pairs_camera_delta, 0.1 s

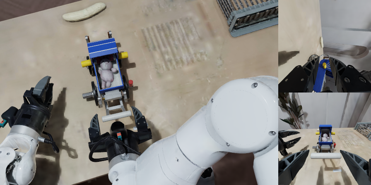R -59 62 876, -21 -63 75, 97 -22 8, 88. L -246 -23 957, 21 -80 56, -6 -58 -81, 27. Camera 1003, 0 -36 -93

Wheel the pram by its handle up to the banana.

R: position x=+1 y=+0 z=+1 rotation rx=-0.5 ry=+0.1 rz=-0.1 grip=-5 | L: position x=+0 y=+0 z=+0 rotation rx=+0.0 ry=+0.0 rz=-0.1 grip=+1
